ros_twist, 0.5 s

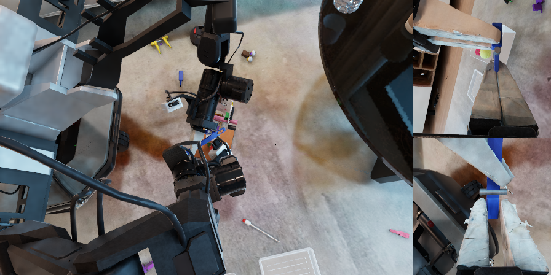R 235 -130 331, -17 57 -80, 44 -69 -58, 11. L 264 -107 318, -26 -90 -36, -37 43 -82, 3. Camera 298 -308 987, 0 33 -94, 100 0 0

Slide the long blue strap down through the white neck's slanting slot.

right_twist: {linear: {x: -0.001, y: 0.000, z: 0.000}, angular: {x: 0.00, y: 0.00, z: 0.00}}
right_gripper: {position: 0.026}
left_twist: {linear: {x: -0.001, y: 0.002, z: 0.002}, angular: {x: 0.00, y: 0.00, z: 0.00}}
left_gripper: {position: 0.000}
